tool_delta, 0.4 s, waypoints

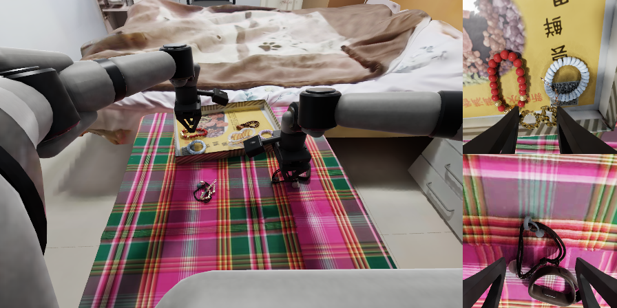R 140 448 390, 1 100 0, -11 0 99, 64. L -116 421 536, 1 100 -1, 11 -1 -99, 34. Base. Camera 489, 0 71 70, 100 0 0

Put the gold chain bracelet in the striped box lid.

R500496526501501505501 L499502530499500500515 B500500500
